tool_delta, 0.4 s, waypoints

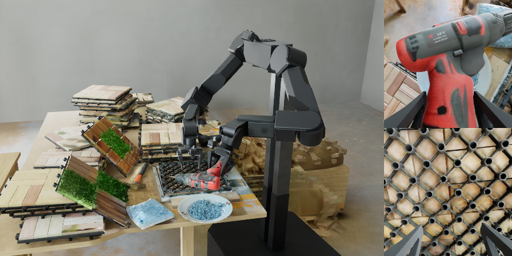R -6 806 1684, 2 97 -22, -99 -1 -14, 74. L 94 691 1407, -40 83 -39, -70 -1 71, 57. Camera 878, 0 34 94, 100 0 0

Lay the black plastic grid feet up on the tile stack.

R491492522502499500501 L500500500500500500459
